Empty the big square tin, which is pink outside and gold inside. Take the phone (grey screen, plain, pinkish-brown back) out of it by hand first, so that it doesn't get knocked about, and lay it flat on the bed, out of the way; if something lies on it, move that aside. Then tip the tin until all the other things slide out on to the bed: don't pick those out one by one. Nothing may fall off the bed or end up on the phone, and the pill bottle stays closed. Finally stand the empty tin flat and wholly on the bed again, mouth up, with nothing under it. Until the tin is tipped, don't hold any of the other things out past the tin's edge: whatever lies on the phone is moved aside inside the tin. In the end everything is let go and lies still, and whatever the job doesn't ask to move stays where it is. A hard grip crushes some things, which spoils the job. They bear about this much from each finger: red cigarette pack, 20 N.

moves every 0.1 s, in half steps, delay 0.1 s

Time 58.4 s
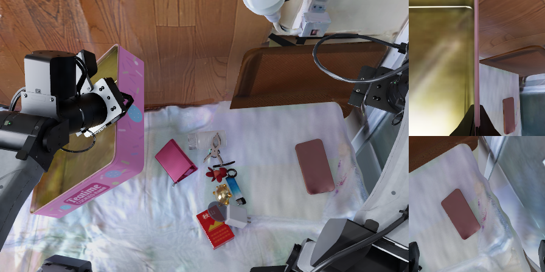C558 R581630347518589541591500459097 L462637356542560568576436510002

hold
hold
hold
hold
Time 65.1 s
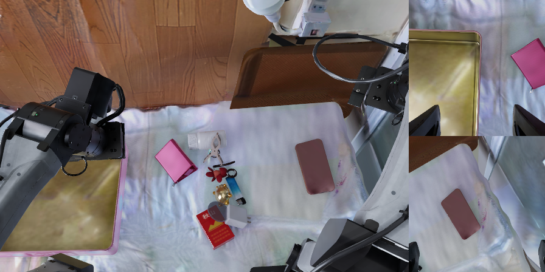C558 R581630347518589541591500459097 L448656342496589545600501507060

hold
hold
hold
hold
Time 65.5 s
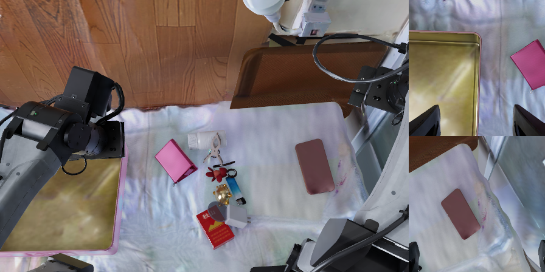C558 R581630347518589541591500459097 L447656342496589544600501507060

hold
hold
hold
hold
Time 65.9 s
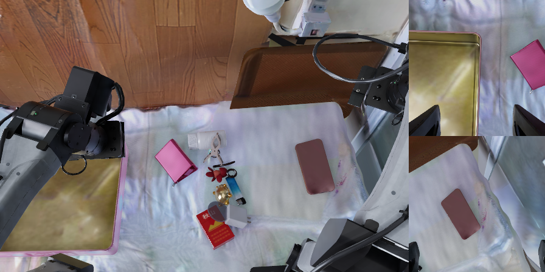C558 R581630347518589541591500459097 L447656342496589545600501507060

hold
hold
hold
hold
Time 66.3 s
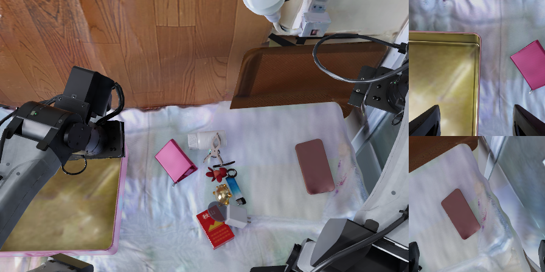C558 R581630347518589541591500459097 L447656342496589545600501507060

done
